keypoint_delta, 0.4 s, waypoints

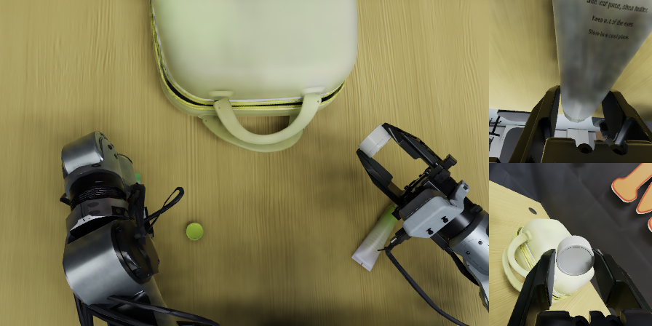R 266 575 168, -71 7 70, 50 -66 56, 37. L -15 808 56, 11 91 -40, 97 -1 24, 42. Camera 841, 18 96 23, 98 -19 0

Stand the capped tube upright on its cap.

R499506495527469532485509482 L477456534534491589625504596
